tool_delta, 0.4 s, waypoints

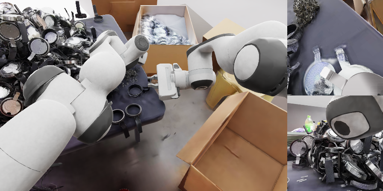R 24 626 581, -100 5 -2, -2 0 100, 20. L -117 658 792, -38 74 56, 88 47 -2, 76. Camera 696, -1 78 62, 100 1 0

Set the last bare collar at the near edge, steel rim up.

R518500498500500501494 L497501504500501500500
